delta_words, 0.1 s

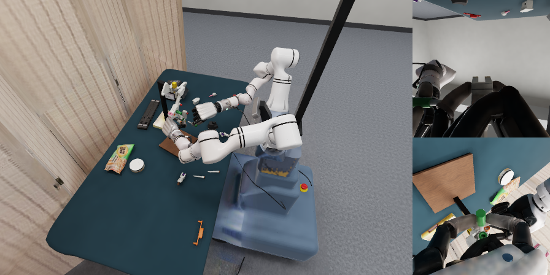R -66 849 800, -70 71 -13, -46 -58 -68, 12, tips 14 97 113, 5 113 148, -8 77 94, -25 82 78, -43 76 77. L -132 870 843, 59 14 80, -80 -2 59, 23, tips 18 95 115, 44 117 141, 34 76 79, 51 74 70, 61 81 51. Camera 1053, 0 76 64, 100 0 0

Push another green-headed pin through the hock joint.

R left 10 up 1 away 7 tipaway 0 close 12t500500500i500500500l500500500 L right 0 tipaway 0 close 23t500500500i500499500m500500500
